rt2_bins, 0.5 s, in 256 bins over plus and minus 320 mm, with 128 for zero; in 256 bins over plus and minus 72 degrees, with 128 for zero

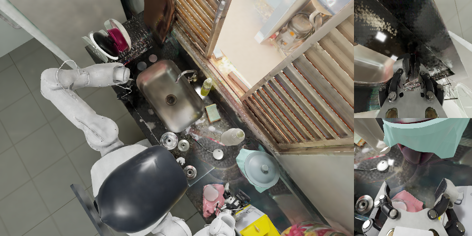R 354 -347 136, 79 22 -58, 26 -97 -1, 120. L 196 561 30, -1 13 -99, -69 72 10, 13. Camera 201 4 1222, 11 15 -98, 81 -59 0

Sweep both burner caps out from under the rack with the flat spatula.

0 128 128 128 128 128 128 0 132 99 128 123 124 188 255
